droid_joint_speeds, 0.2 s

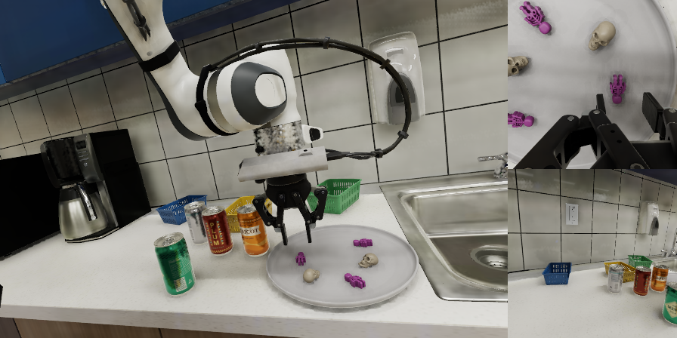R joints -38 2 19 -146 -1 149 -29, 429 -152 56, 0 0 -100, -14 99 0, 43. Camera -39 -269 287, 92 34 -17, 31 -93 -20

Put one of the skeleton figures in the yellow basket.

[-0.01, 0.10, 0.00, 0.00, -0.06, 0.09, 0.05, 0.51]
